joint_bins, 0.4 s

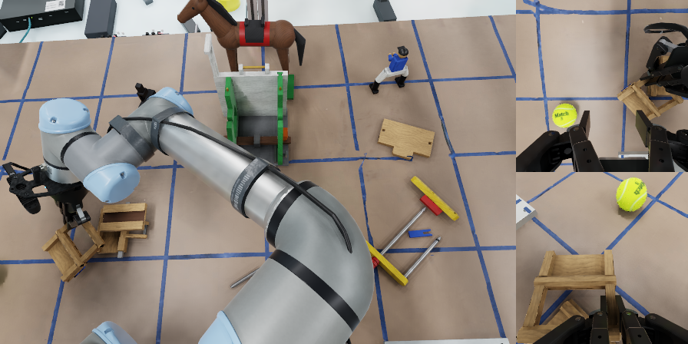R joints 137 -31 46 -108 -59 -83, 386 442 76, -35 39 -85, 75 67 0, 13. L joints -46 -76 -119 -75 89 43, 363 536 227, 0 -1 -100, 1 -100 1, 56. Camera 175 -20 791, 40 4 -91, -2 -100 -5

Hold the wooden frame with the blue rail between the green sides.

128 128 128 128 128 128 0 128 128 128 128 128 128 163
